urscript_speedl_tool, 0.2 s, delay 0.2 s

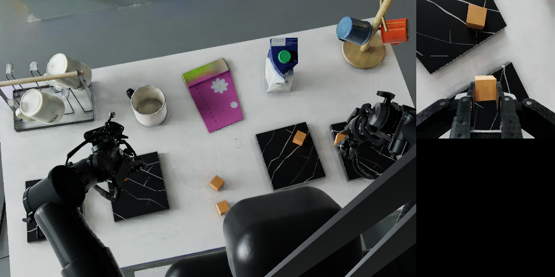R 364 1368 549, -14 97 21, 29 -16 94, 29. L -232 1373 453, -6 98 19, 95 0 32, 28. Camera 1452, 0 93 37, 100 0 0

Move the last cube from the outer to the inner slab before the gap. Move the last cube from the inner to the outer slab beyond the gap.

speedl(in_tool([0.083, -0.082, 0.000, 0.00, 0.00, 0.00]), a=5) # right
rq_move(214) # right
speedl(in_tool([-0.027, -0.149, -0.005, 0.02, 0.00, 0.00]), a=5) # left
rq_move(213) # left
